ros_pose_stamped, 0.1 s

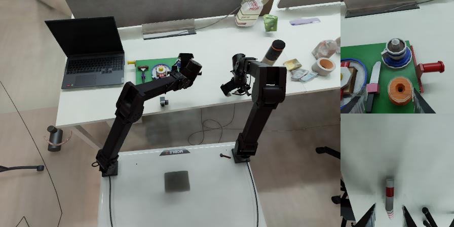R 360 -401 27, 7 -32 -94, 97 25 -1, 31. L 463 -88 114, 85 -4 -52, -9 -99 -7, 56. Camera -198 31 886, 46 -3 -89, -10 -100 -2
right_pose: {position: {x: 0.3598, y: -0.4010, z: 0.0271}, orientation: {x: 0.602, y: 0.780, z: -0.107, w: 0.129}}
right_gripper: {position: 0.0307}
left_pose: {position: {x: 0.4626, y: -0.0875, z: 0.1137}, orientation: {x: -0.871, y: 0.059, z: -0.487, w: 0.010}}
left_gripper: {position: 0.0565}

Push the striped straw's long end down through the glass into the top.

right_pose: {position: {x: 0.3609, y: -0.4001, z: 0.0235}, orientation: {x: 0.602, y: 0.782, z: -0.104, w: 0.127}}
right_gripper: {position: 0.0268}
left_pose: {position: {x: 0.4713, y: -0.0542, z: 0.1256}, orientation: {x: -0.867, y: 0.149, z: -0.472, w: 0.057}}
left_gripper: {position: 0.0576}
